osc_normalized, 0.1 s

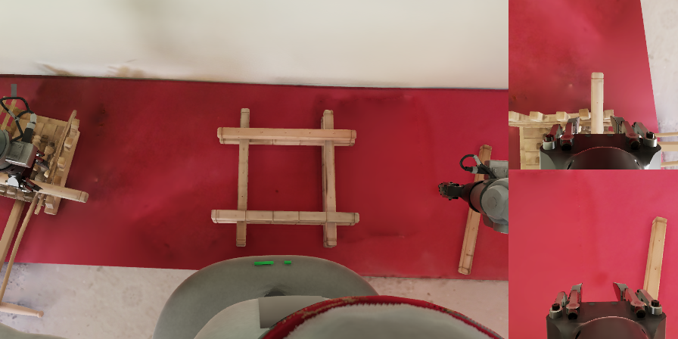R 401 -448 104, 34 -1 -94, -2 -100 0, 45. L 374 539 225, 0 1 -100, -98 18 0, 46. Camera 114 47 1247, 27 1 -96, 2 -100 0

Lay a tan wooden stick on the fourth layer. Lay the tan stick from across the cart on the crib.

[-0.026, -0.085, -0.010, 0.000, -0.008, -0.077, 0.05, 0.010, 0.105, 0.002, 0.019, -0.002, -0.007, 0.06]
